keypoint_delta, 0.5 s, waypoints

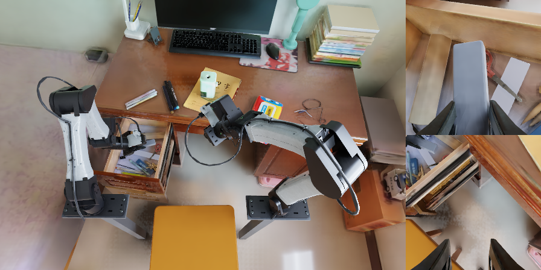R 36 751 441, -40 84 37, 74 6 67, 33. L -272 994 517, 63 71 32, 24 22 -95, 27. Camera 824, 1 87 50, 100 -1 0

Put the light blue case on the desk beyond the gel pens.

R434562498492495486475496489 L474407434498495512509499482
